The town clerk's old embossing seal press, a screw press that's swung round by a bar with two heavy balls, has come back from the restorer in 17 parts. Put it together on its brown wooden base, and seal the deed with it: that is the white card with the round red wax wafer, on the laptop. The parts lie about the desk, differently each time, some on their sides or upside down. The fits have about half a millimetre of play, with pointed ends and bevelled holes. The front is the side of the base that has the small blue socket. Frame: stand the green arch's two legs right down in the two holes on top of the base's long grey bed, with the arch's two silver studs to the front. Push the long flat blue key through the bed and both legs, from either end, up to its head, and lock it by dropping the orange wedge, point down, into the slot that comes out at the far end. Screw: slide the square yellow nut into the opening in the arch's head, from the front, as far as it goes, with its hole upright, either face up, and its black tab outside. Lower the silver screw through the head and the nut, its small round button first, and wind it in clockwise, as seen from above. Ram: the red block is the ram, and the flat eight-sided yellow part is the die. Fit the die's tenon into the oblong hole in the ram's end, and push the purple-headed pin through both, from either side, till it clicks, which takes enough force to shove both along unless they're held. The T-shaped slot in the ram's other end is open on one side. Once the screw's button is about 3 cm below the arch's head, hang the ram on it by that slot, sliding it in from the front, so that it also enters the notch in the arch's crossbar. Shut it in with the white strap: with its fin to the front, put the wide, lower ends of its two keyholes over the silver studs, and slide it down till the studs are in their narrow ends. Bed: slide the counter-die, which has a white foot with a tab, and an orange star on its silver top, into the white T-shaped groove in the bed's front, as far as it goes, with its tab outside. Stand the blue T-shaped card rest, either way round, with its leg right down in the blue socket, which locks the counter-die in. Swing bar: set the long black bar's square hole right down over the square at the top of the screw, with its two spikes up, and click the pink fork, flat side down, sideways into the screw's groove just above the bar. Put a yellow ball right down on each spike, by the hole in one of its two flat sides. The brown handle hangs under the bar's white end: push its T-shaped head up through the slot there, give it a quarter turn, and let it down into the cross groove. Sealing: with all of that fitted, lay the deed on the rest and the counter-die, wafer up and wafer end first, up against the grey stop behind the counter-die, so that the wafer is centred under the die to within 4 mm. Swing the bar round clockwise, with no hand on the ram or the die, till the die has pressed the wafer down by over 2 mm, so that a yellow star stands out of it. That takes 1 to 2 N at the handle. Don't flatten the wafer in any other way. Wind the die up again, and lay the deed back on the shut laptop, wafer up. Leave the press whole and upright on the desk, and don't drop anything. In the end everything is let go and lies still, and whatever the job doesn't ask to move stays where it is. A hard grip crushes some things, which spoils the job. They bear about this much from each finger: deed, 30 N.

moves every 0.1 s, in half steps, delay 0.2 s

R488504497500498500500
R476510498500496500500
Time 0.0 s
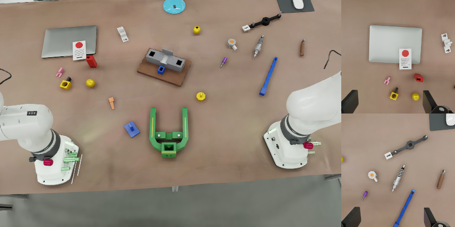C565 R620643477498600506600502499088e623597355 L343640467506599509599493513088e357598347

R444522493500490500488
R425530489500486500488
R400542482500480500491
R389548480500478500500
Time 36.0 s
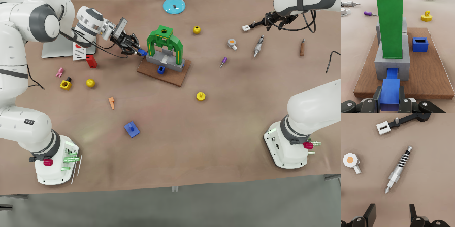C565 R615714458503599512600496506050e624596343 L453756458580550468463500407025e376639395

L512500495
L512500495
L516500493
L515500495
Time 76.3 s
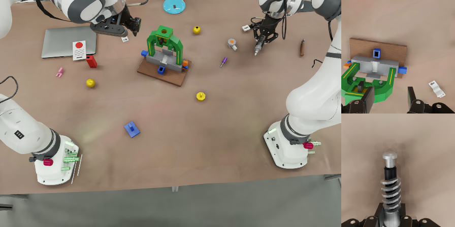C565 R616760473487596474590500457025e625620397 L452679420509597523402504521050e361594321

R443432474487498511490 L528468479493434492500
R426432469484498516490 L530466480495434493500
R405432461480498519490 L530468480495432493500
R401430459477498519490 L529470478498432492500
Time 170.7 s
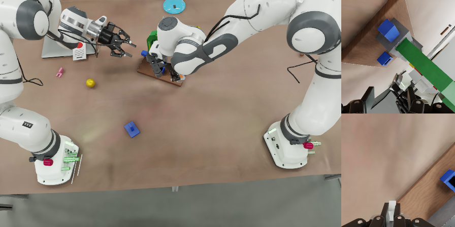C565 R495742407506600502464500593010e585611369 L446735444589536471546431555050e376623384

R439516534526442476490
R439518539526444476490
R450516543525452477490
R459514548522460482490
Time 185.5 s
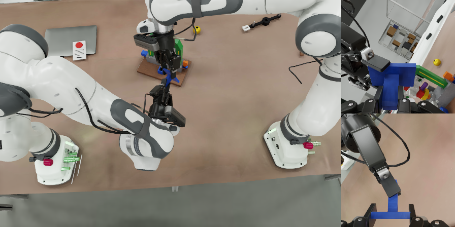C565 R490698382511588454437542565049e587608364 L488701378521499598548587491023e404607327

R499500502500500500460
L500500500500500500514
R500500500 L500500500500500500512
L499500495500500500512
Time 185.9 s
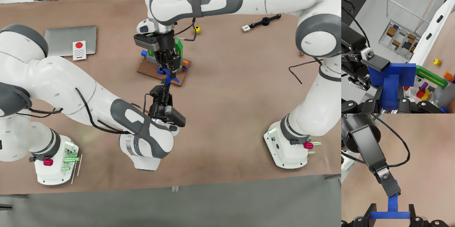C565 R490698382511588454437542565049e588608364 L488701378521499598548587491023e404607327

L497502489500500500505
L493502473
L488504461
L484504452
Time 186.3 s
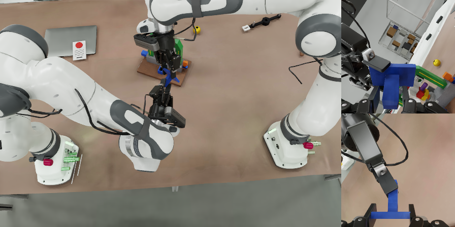C565 R490698382511588454437541565049e587608364 L488700377522499598548587491035e404606327

L482504451
L476506474493496500500
L469508498488494500500
L453510545482490499500
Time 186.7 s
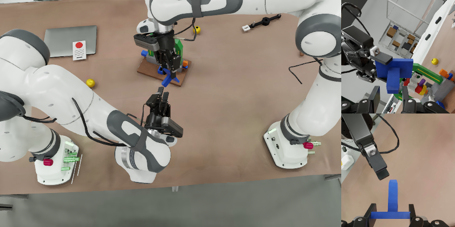C565 R490698382511588454437542565049e587608364 L485700367522499598548587491034e404606324

L445512572477488500500
L432516597472488500515
L429514604470488499515
L417516600468486500512
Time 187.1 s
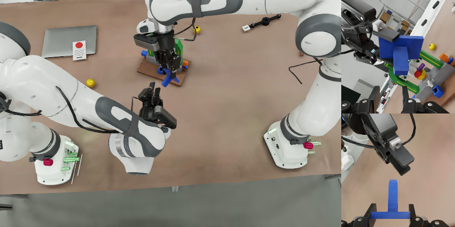C565 R490698382511588454437542565049e587608364 L475703376514512598550585482036e393601325

L416516595468486500500
L411514590468488500500
L406516587468488500500
R499500506 L401516579468486500500
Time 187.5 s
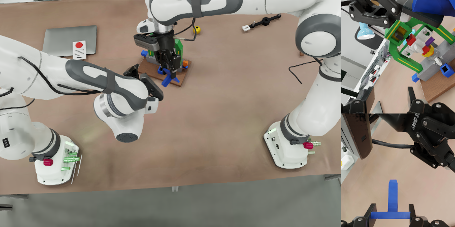C565 R490698382511588454437542565049e587608364 L458705398504534594553579469050e375596324

R500502512503500499490 L400514574469486498500
R498514527512494495490 L394518564468486500500
R495524536520490493490 L389516561468486500500
R484540544535482488490 L384516553466486499500
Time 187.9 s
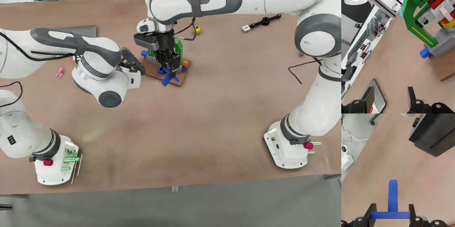C565 R491698384511589456436541566049e586609364 L436708415494555583558570458050e361594321

R481550554546478485490 L384516546466486499500
R474560554556474484490 L380516537466486499500
R472564557557474482490 L381514531466486499500
R472564560559474481490 L377514521467486497500
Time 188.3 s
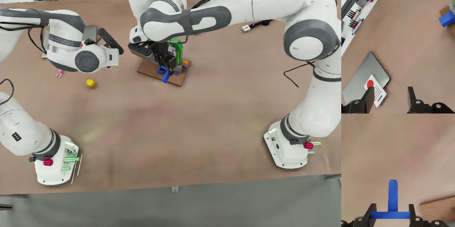C565 R488707393525596484430529566049e579613364 L411712426486573567564558450050e351595318

R471562559559472481490 L375514516465486496500
R471560559558472483490 L377514505464486498500
R471560559558472483490 L375514500463486500500
R470560561557472482490 L379512493466486499500
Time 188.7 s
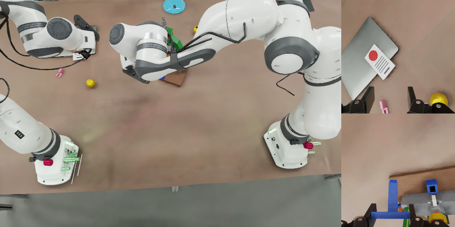C565 R483721405536588531420512559049e568621360 L384715430481587545571544445050e345596316

R472560557557474482490 L380512488467484497500
R479550557547478486490 L393510485470486499500
R487542559536482489490 L411508486474490501500e493500517
R496526555522488494490 L446508490482494499500e494500518
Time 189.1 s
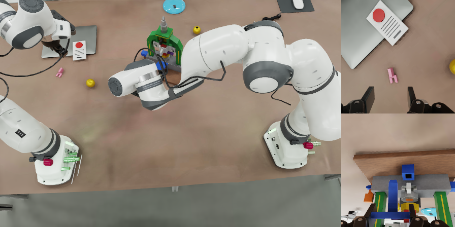C565 R477734417537561570411503545049e556633354 L358718428478596520577529444050e341597316

R502520549513492498490 L465506493489494498500
R504510530504496500490 L485502498
R505508519 L496502500
R502504508
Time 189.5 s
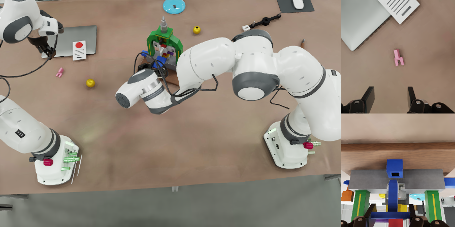C565 R477740427534548581407501538049e552640353 L347719426478597508580523445050e340597318

hold
hold
hold
hold
